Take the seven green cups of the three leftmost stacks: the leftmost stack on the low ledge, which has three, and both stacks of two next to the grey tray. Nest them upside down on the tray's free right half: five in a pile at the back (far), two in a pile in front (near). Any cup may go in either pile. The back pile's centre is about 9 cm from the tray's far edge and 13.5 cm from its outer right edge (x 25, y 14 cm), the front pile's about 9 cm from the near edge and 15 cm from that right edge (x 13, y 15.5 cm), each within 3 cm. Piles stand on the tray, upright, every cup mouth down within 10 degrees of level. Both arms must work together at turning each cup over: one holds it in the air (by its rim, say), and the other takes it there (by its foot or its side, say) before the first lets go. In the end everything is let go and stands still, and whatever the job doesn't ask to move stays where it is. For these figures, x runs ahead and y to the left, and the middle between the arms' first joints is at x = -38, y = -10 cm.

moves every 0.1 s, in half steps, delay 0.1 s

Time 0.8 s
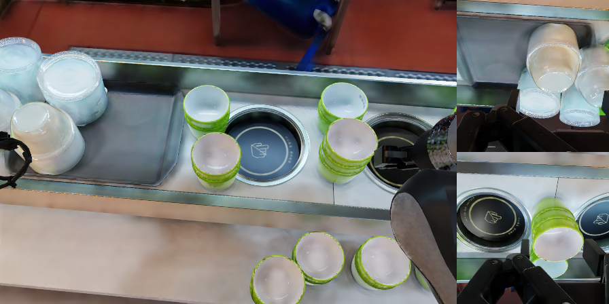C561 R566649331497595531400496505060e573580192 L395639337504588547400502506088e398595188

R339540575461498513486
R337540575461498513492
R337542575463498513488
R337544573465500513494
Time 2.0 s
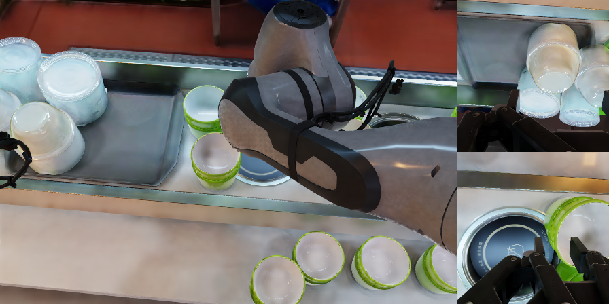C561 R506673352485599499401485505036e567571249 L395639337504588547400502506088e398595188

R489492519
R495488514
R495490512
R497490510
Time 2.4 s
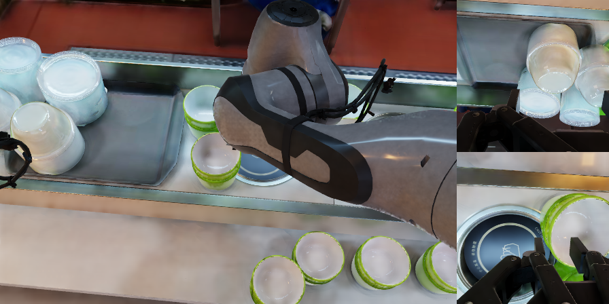C561 R506673353485599499401485505036e567571251 L395639337504588547400502506088e398595188

R497494508
R496496504
hold
hold
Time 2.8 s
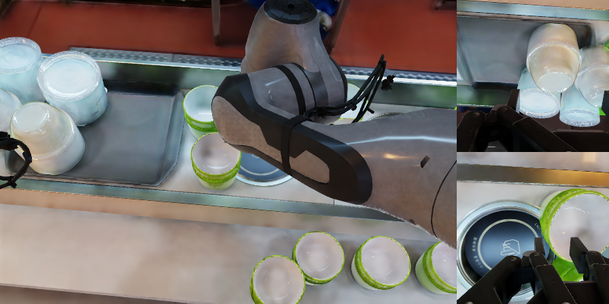C561 R505672354486599500401486505036e566571251 L395639337504588547400502506088e398595188

hold
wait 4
R498522498
R496546498
R492570499
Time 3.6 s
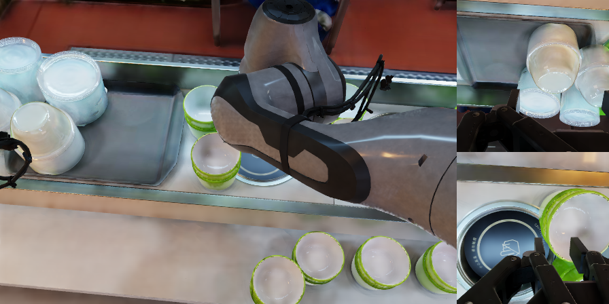C561 R505673354486599500401486505036e566572253 L395639337504588547400502506088e398595188

R492588497
R492586497
R494576494
R498552496
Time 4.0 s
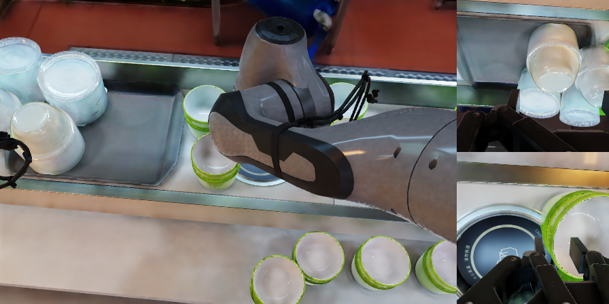C561 R503685354486599499401486505036e565573258 L395639337504588547400502506088e398595188

R500534494
R504518494
R504508494
R506504494504502500464
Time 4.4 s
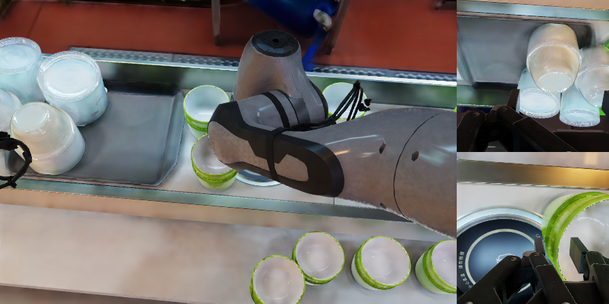C561 R502689355486599499401486505036e565575261 L395639337504588547400502506088e398595188

R506502494504502500464
R505504492504500500468
R505504492504500500478
R505502492502500500487
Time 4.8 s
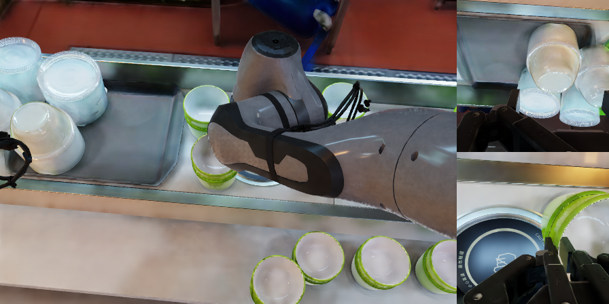C561 R502689355486599500401486505005e565574260 L395639337504588547400502506088e398595188

R505500490502500498495
R507500489500500498495
R507500491
R506500494
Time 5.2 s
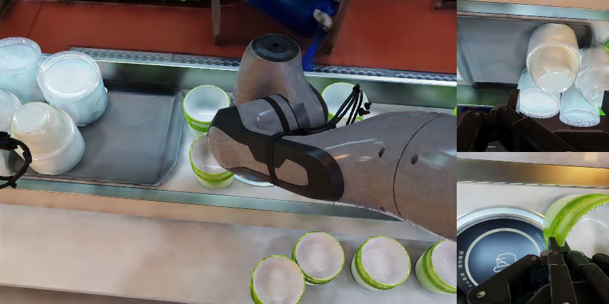C561 R503689354486599501401486505005e565574260 L395639337504588547400502506088e398595188

R504500496
hold
hold
R500466500 L512496505495498492500
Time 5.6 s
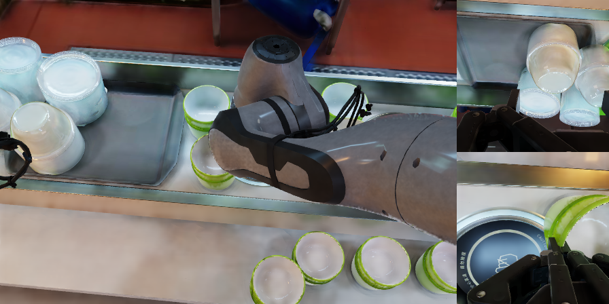C561 R503689354486599501401486505005e565574259 L395639337504588547400502506088e398594188

R500432500 L523494510493494485500
R500390500 L552488524483488467500
R498352504 L577480536476482454500
R489346509502502524496 L604474548467478440500
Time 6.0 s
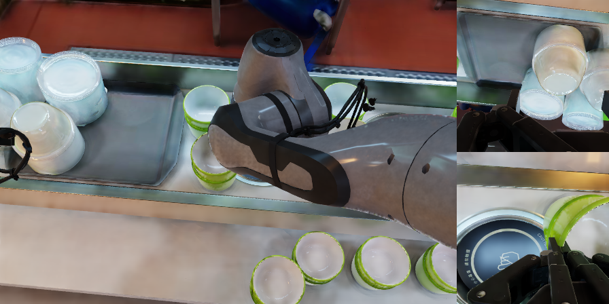C561 R504681353488599500401488505005e566572255 L400639339512589544401513501088e396591192

R481356514502502544496 L617472559460474431500
R475386514501500568496 L626472564456472425500
R477410516502496580496 L626472568454472425500
R477424518505496586496 L624472568452472426500
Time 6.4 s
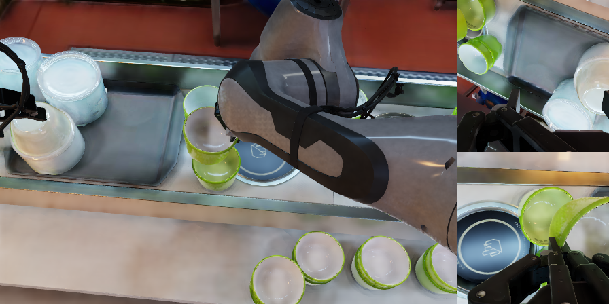C561 R500663354462593501408462507005e568570247 L417637346539586533413546484088e392582204

R476424520509496588496 L624470566454472425500
R474420520511498589496 L624466566454472425500
R471412518511498589496 L624466564456474425500
R471406518511498591496 L623464562456474425500
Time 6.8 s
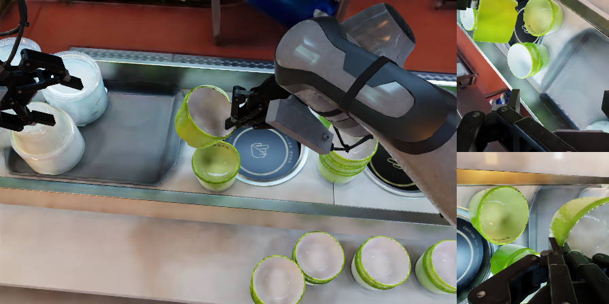C561 R496655355427568503432427507005e571570245 L435634355566571524440569460088e389575220

R472402520513498591496 L622464564458474425500
R472402524513500593496 L622466564458472425500
R474406530513502593496 L622468568458472427500
R477418536513502587496 L623474558467476442500
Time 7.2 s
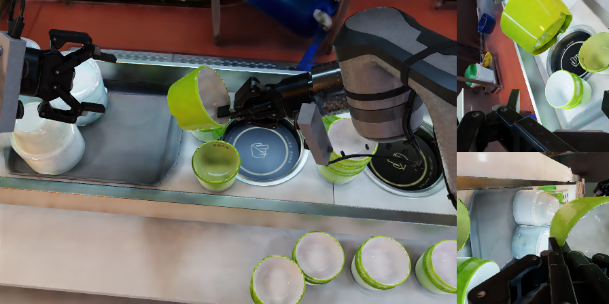C561 R492643354404529503471405505005e572570247 L454631362587545522476576439088e388571232

R481428540513504583496 L626480548474482456500
R487446539511504567496 L607484534484488473500
R493462539510504553496 L588484523491492487500
R499470538511504535496 L554484518496496494500
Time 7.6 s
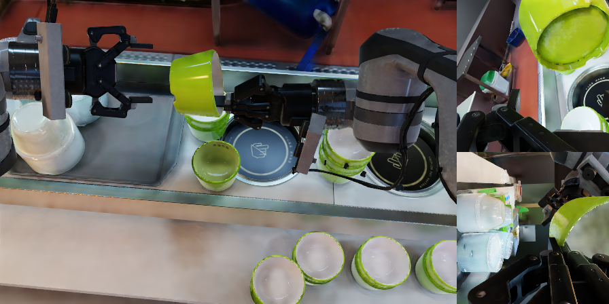C561 R489637355400497503503400504005e573572254 L471631366592531524494571430088e390570240

R503472536510506523496 L527482514
R505468536509506517496 L511482513
R507466534509506513496 L505484514
R507466534509506511496 L505484512
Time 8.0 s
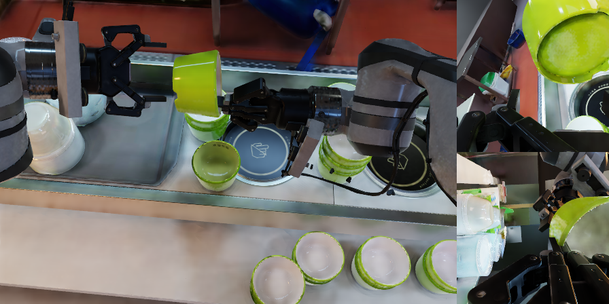C561 R488638356400491503509400504005e573573258 L473630367592531523494571429088e391569242

R507468534509506511496 L505486512
R506474530509504509496 L507488509
R502484522506502506496 L507494507
R499496514 L506498504
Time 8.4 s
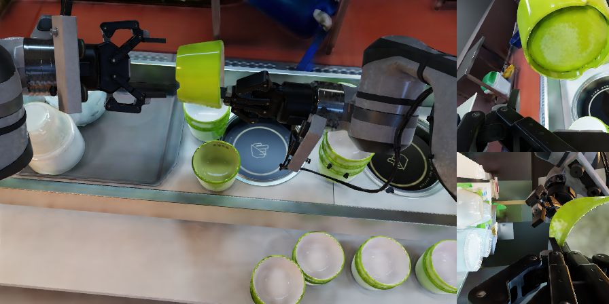C561 R490633359401487506513401500005e573573258 L474628368592530524496571429088e391569242

R496502506 L504500502
R496504502
hold
hold
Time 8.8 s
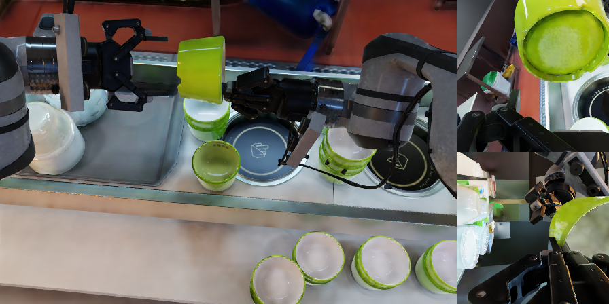C561 R490634360401486505514401499005e573573260 L474628368592530524496570429088e391569243

R498498496
R498498496
R498498496
R500498496
R500498496
R500498496
R500498496
R500498496 L510504501
L522508504
L541514509
L553520512
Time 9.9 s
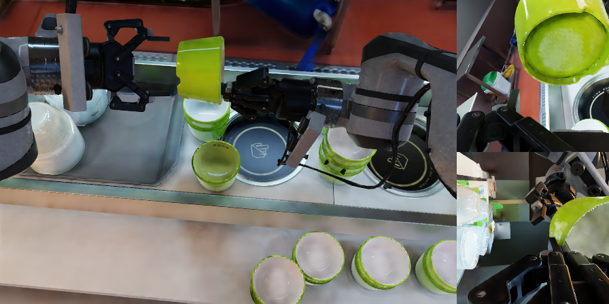C561 R489634360401486505514401499005e573574260 L476629368592530525496570429088e392569243

L553512506
L546504500
L532492493
R500504498 L519484488
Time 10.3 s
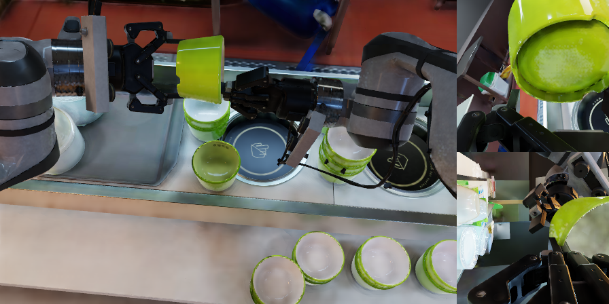C561 R489633360401486505514401499005e573573260 L484630368592530524496569428088e394569245

R500504498 L507486489
R500504498 L501490492
R502504498 L498492494
L498494494
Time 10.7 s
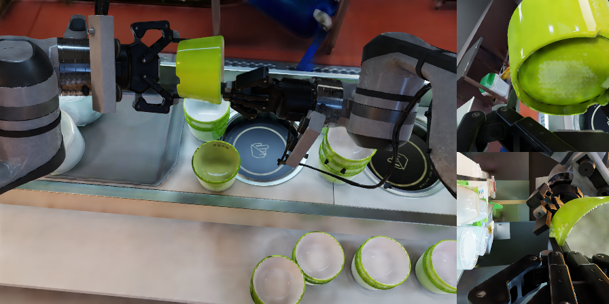C561 R489633360401486505514401499005e573573260 L486629367592531524495570429088e394569245

L498494494
L498494494
L498496494502500500460
L498498494502500500460
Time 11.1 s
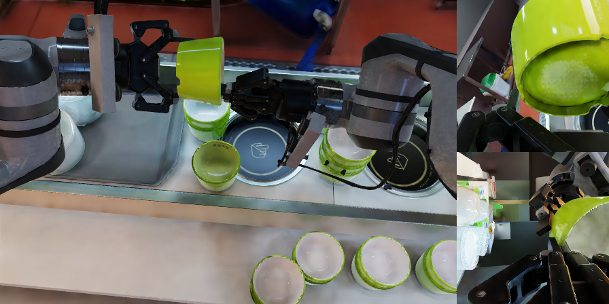C561 R489634360401486505514401499005e573573260 L485628367592530524496570429087e394569245

L498500494502500500460
R498504498 L498500494502500500460
R498504498 L498500496502500500460
R498506500 L498500496500500500460
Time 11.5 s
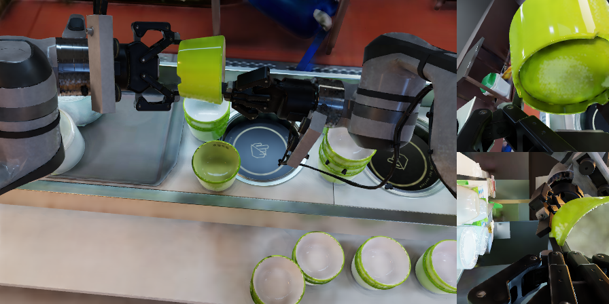C561 R490633360401486505514401499005e573573259 L485628367592530525496570429081e394569244

R498504500
R498504500
R500504502
R500504502
R500504502
R500504502
R500504502
R500504502
R500504502
hold
R500504502
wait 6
R500502502500500500531
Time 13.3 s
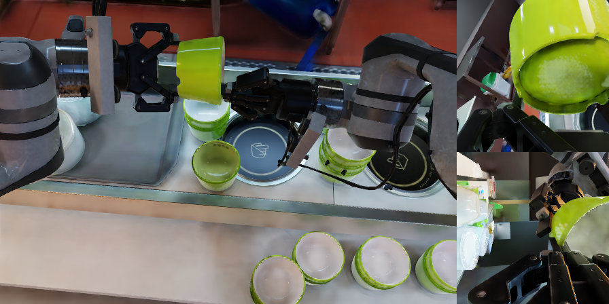C561 R489633359401486505514401499005e573573259 L485628367592530525496570429081e393569244

R500502502500500500531
R500502502500500500528
R498496498500498502519
R498494496500498502510 L498506502
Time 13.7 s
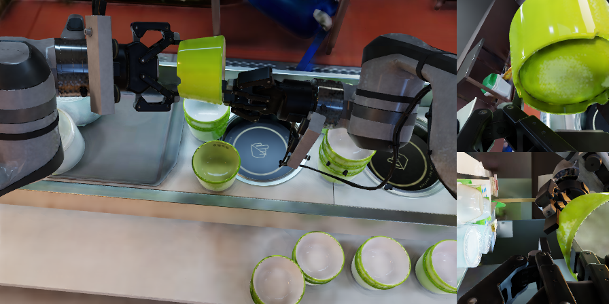C561 R490635360401487506513401500034e573573259 L485627366592530525496571430081e393569244

R498492496 L498508502
R498492496 L498508502
R500492498 L498508502
R500492498 L498506504
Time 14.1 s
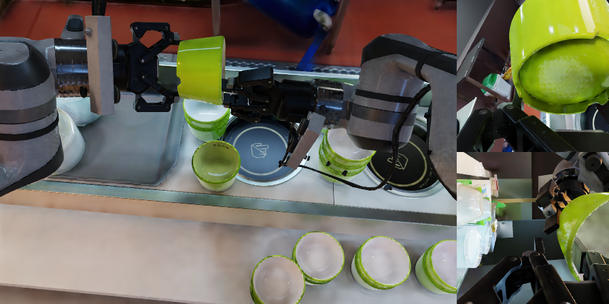C561 R489635360401487506513401500036e573573260 L485628366592530525496571429081e393569243

R500492498 L500504504
R500492498 L500504504
R500492500 L500504504
R512496499 L465502509500500504490
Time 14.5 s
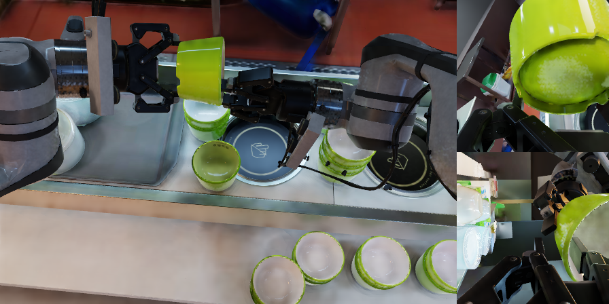C561 R489634359401487506513401500036e573573260 L485628366592530525496570429081e393569243

R522498500 L427502514501498510490
R544504498 L394512529497494532490
R564508499 L377518540494490551490
R574526496499502486500 L394526553490486571490
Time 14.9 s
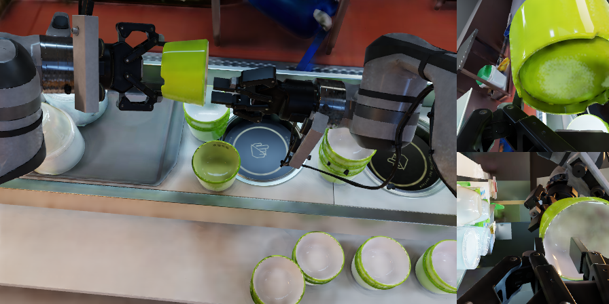C561 R493634360401487505513401499036e573573259 L472633370587543525487569428081e393569243

R574542492498502472500 L415534565491482585490
R551554486496502456500 L432542574491478589490
R531558485498502446500 L440550581493478587490
R513558485497504438500 L437558585493478585490
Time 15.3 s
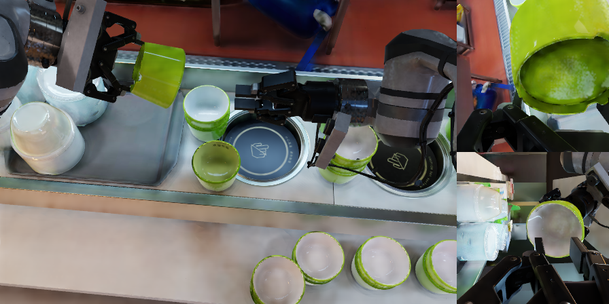C561 R502642359400503504497400501036e575573257 L458639376558577527464554424080e397569244

R505558486499504436500 L431562590493478583490
R501560488499504434500 L427560592495480583490
R501562488501504434500 L429556590492480581490
R505564492501504434500 L431554588492480581490
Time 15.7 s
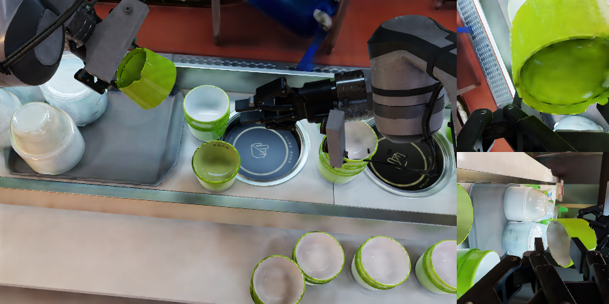C561 R502651357407536503465407503036e574571251 L446651385515595527451531418080e404569254

R506564494501504436500 L433550588492480581490
R508562495499504436500 L437550587494482577490
R508562497499504436500 L443550587496484573490
R506560500501504438500 L460568577498486552490
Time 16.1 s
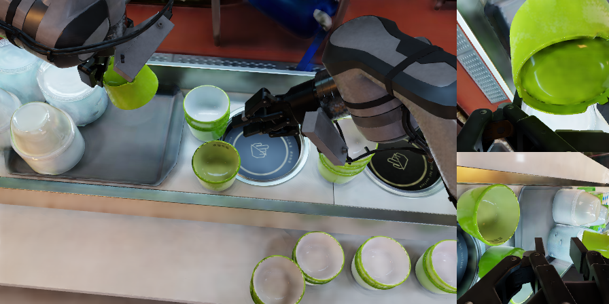C561 R503661355424565501435424504036e572570247 L433661394473594521450505414080e409572269

R506560500501502438500 L477584568501490536490
R506560500501502438500 L496596550503494514490
R504562502501502440500 L507596536504498500490
R502562504501502442500 L513592531506500496490
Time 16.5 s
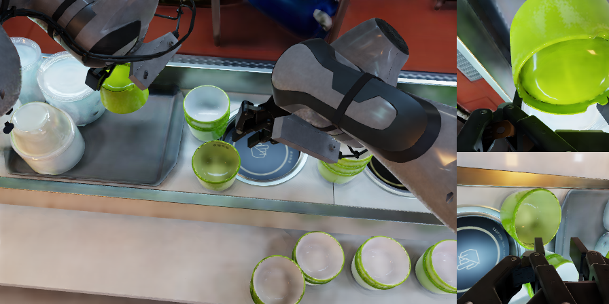C561 R505670353450586501414450505036e569570247 L429676400460590518453496412080e413577282

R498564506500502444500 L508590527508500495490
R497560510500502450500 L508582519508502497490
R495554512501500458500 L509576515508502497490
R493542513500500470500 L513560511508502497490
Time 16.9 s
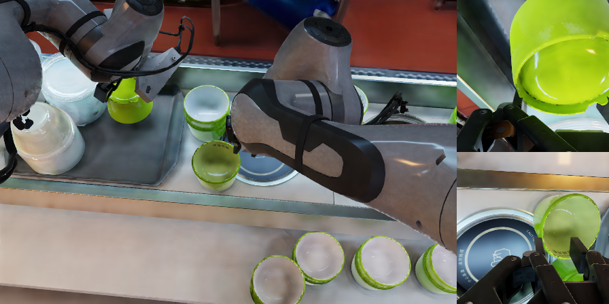C561 R506678352477597501403477506036e567571250 L428690402460590518453497412080e414581288

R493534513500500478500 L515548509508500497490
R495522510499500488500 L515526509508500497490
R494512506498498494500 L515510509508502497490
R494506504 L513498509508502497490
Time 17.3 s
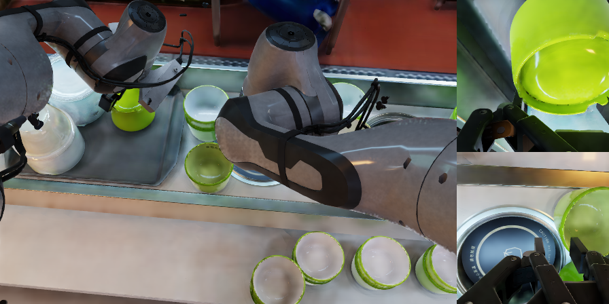C561 R506682353485599501401485506036e566572254 L428696402460590518453497412080e415582291

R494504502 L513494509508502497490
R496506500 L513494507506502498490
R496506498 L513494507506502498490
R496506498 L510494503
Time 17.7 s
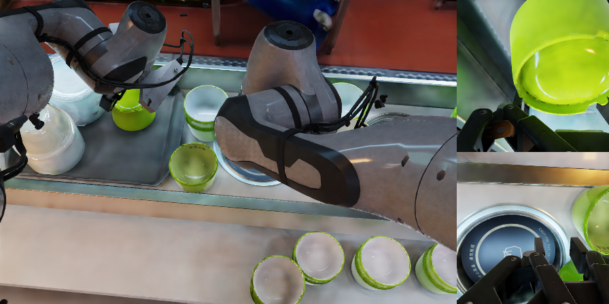C561 R506682354486599501401485506036e566572254 L429696403461590519453498412080e415583291

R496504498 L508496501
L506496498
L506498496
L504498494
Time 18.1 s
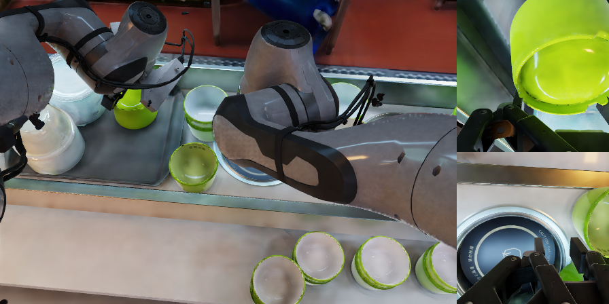C561 R505682354486599500401486505036e566573255 L430696404462590520453500412080e415583291

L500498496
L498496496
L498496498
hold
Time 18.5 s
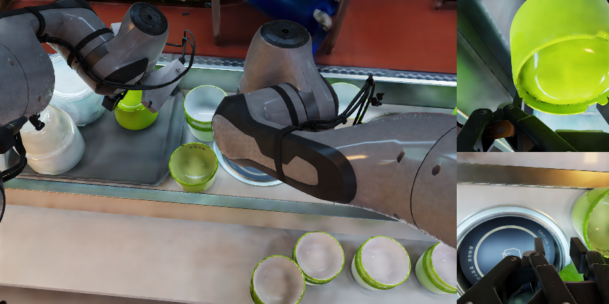C561 R505682354486599500401486505036e566573255 L430696403462590520452500412080e415582291

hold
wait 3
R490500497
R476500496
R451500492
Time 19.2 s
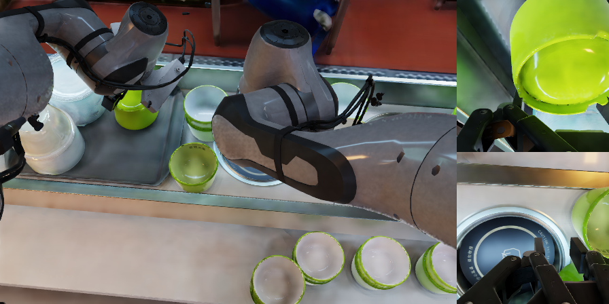C561 R505682353486599500401486505036e565573256 L430696403462590521452500412080e415582291

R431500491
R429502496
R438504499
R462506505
